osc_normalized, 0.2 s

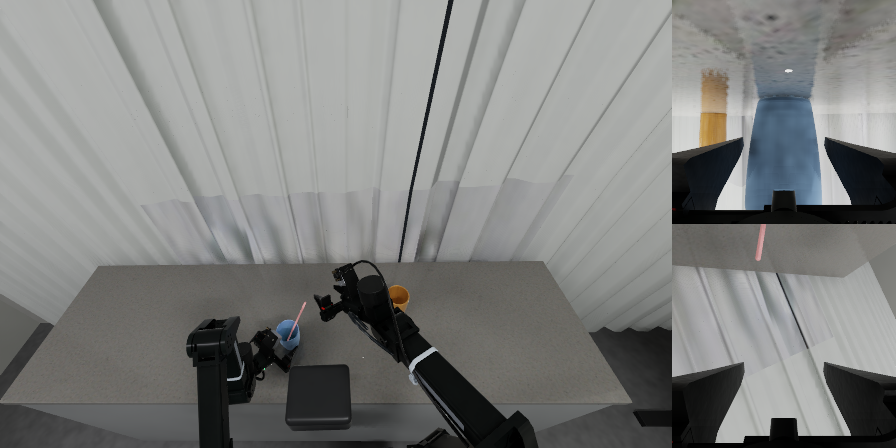R 354 -13 369, 62 67 -41, -56 74 36, 71. L 365 145 47, 68 -63 -38, 68 74 -1, 84. Camera -48 -29 1043, 70 -3 -71, -6 -100 -3

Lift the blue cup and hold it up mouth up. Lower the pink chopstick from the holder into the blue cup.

[0.000, 0.000, 0.000, 0.000, 0.000, 0.000, -0.70, -0.129, 0.124, 0.119, 0.000, 0.000, 0.000, -0.99]
